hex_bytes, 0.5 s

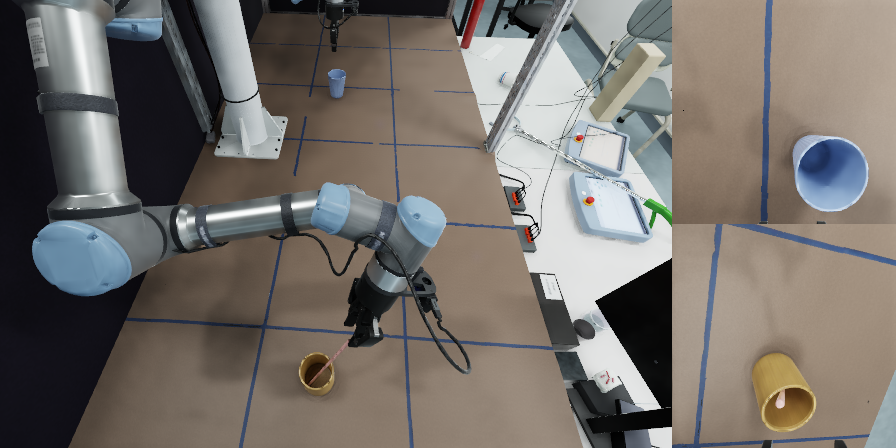R 34 660 189, -32 89 -32, 14 -29 -95, 45. L -6 713 1452, -1 99 -10, -7 -10 -99, 36. Camera 913, 0 82 57, 100 0 0

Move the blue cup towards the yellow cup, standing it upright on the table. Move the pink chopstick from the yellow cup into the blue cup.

8297DD84B8008008007D78197F685F80080080096E
